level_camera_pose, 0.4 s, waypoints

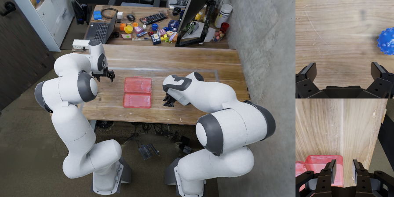R 121 1006 507, -44 90 2, -3 1 -100, 27. L -303 1037 696, 0 99 -12, -100 0 5, 85. Camera 1143, 0 88 47, 100 0 0
R530751377456590502497501400027 L424759424500599488400500505085

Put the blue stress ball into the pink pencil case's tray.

R532748376457590503496502400027 L411759418500600495400501504085
